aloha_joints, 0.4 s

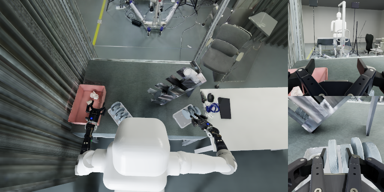R joints 5 -62 27 -68 37 -36 -16, 359 -450 117, 77 47 -43, 48 -87 -10, 40. L joints 10 21 4 -93 -66 -12 13, 436 319 210, 97 -19 13, -19 -98 1, 89. Camera -15 -25 1223, 44 -1 -90, 1 -100 2
[0.182, 0.361, 0.066, -1.626, -1.160, -0.209, 0.222, 1.00, 0.084, -1.090, 0.468, -1.184, 0.639, -0.635, -0.283, 0.45]

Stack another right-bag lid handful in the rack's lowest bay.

[0.182, 0.361, 0.066, -1.626, -1.160, -0.209, 0.222, 0.99, 0.064, -1.116, 0.479, -1.120, 0.725, -0.677, -0.325, 0.50]
